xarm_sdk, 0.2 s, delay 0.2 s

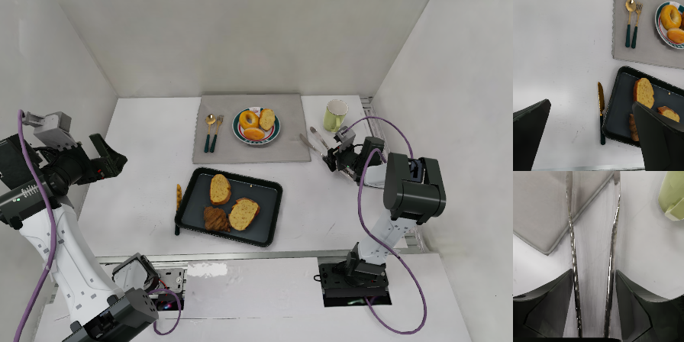R 428 -308 41, 78 46 -42, 54 -84 8, 45. L 249 362 310, 86 -10 -49, 3 -97 26, 86. Camera -107 2 856, 50 -3 -87, -3 -100 1
right.set_servo_cartesian([427.9, -307.5, 40.9, 169.2, -64.4, 42.2])
right.set_gripper_position(445)
left.set_servo_cartesian([249.1, 362.3, 310.4, 152.2, -56.3, 25.4])
left.set_gripper_position(846)

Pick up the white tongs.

right.set_servo_cartesian([421.1, -304.6, 22.5, 175.4, -63.6, 36.9])
right.set_gripper_position(411)
left.set_servo_cartesian([249.1, 362.1, 310.6, 152.2, -56.3, 25.4])
